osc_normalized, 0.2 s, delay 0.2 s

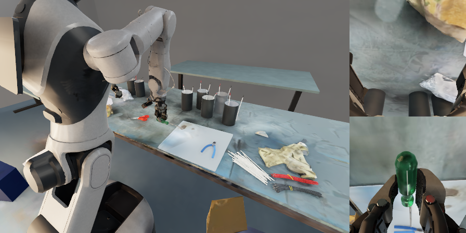R 356 -120 73, 0 1 -100, 100 -5 0, 23. L 370 340 136, 0 0 -100, -8 100 0, 120. Camera -315 -642 592, 73 46 -50, 52 -85 -1

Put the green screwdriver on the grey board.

[-0.033, -0.105, -0.014, 0.001, 0.005, 0.368, 0.95, 0.000, 0.000, 0.000, 0.000, 0.000, 0.000, -1.00]
